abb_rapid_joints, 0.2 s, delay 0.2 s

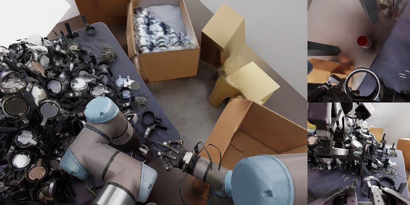R joints 86 -52 145 -241 -39 152, 459 4 111, 59 73 -34, 79 -61 6, 23. L joints 57 -84 110 -113 -110 7, 426 75 167, -23 -27 -94, 59 73 -35, 73. Camera 293 46 881, 43 -6 -90, -13 -99 0
T_ROB_R: MoveAbsJ [86.2,-51.8,144.8,-241.2,-39.3,151.7], vmax, fine, tool0;
T_ROB_R: g_MoveTo 22.6;
T_ROB_L: MoveAbsJ [56.7,-84.0,110.4,-113.2,-110.1,6.9], vmax, fine, tool0;
T_ROB_L: g_MoveTo 72.7;

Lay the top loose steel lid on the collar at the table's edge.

T_ROB_R: MoveAbsJ [77.4,-60.4,148.9,-229.3,-32.5,143.2], vmax, fine, tool0;
T_ROB_R: g_MoveTo 21.9;
T_ROB_L: MoveAbsJ [56.7,-84.0,110.4,-113.1,-110.1,6.9], vmax, fine, tool0;
T_ROB_L: g_MoveTo 49.6;
